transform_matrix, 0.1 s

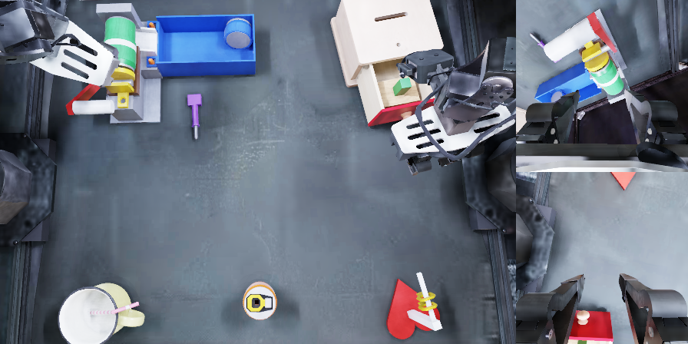R 3 -254 156, -25 -6 -97, -23 97 -1, 39. L 170 239 208, 40 -8 -91, 46 88 12, 61. Camera -108 3 744, 18 0 -98, -2 -100 0
right matrix: -0.942 -0.231 -0.245 0.003 -0.221 0.973 -0.065 -0.254 0.254 -0.007 -0.967 0.156; gripper: 0.039
left matrix: -0.793 0.458 0.401 0.170 0.466 0.881 -0.084 0.239 -0.392 0.120 -0.912 0.208; gripper: 0.061

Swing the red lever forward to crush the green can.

right matrix: -0.956 -0.221 -0.195 0.046 -0.217 0.975 -0.045 -0.253 0.200 -0.001 -0.980 0.160; gripper: 0.040
left matrix: -0.753 0.552 0.358 0.164 0.554 0.826 -0.109 0.237 -0.356 0.116 -0.927 0.220; gripper: 0.058
